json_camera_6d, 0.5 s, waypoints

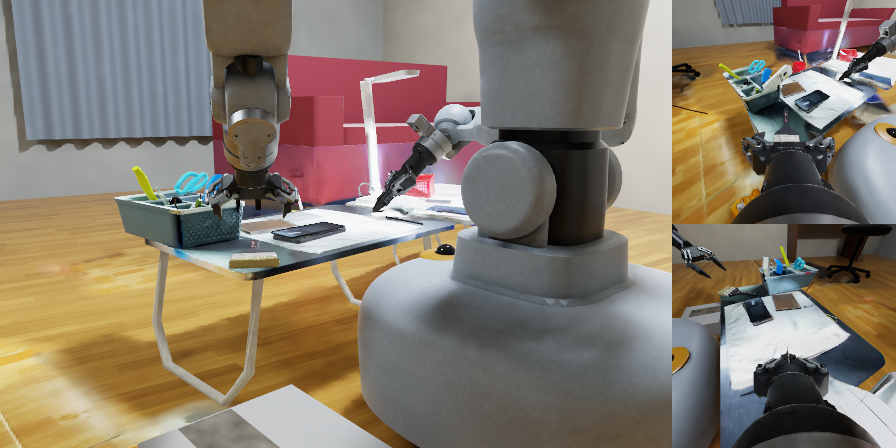R 98 -37 1345, -66 74 -11, -36 -19 91, 5. L -142 -9 933, -12 50 86, 99 -3 15, 101. Camera 259, 0 -98 -20
{"right": {"position": [0.098, -0.037, 1.345], "rotation": [-0.654, -0.648, -0.390, -0.361, -0.185, 0.914], "gripper": 0.005}, "left": {"position": [-0.142, -0.009, 0.933], "rotation": [-0.104, -0.866, 0.490, 0.988, -0.032, 0.153], "gripper": 0.101}}

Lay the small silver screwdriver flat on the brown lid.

{"right": {"position": [0.097, -0.045, 1.343], "rotation": [-0.647, -0.654, -0.392, -0.362, -0.189, 0.913], "gripper": 0.000}, "left": {"position": [-0.142, -0.009, 0.933], "rotation": [-0.104, -0.865, 0.490, 0.988, -0.032, 0.153], "gripper": 0.102}}
